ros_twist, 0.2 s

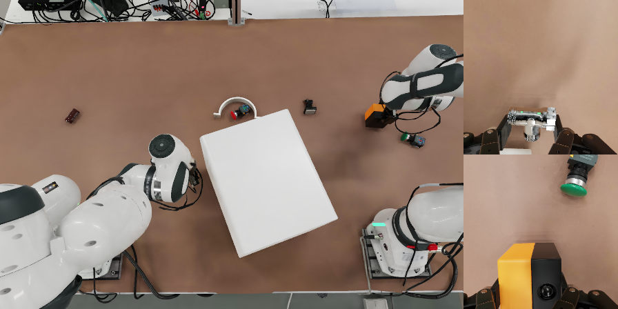R 430 -543 71, 0 0 -100, -99 11 0, 64. L 211 180 37, 9 -8 -99, 90 43 5, 55. Camera -90 22 1040, 35 1 -94, -1 -100 -2

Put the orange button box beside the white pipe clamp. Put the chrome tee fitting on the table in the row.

right_twist: {linear: {x: 0.001, y: -0.001, z: 0.085}, angular: {x: 0.00, y: 0.00, z: 0.00}}
right_gripper: {position: 0.025}
left_twist: {linear: {x: -0.003, y: -0.006, z: 0.088}, angular: {x: -0.03, y: 0.01, z: -0.01}}
left_gripper: {position: 0.015}
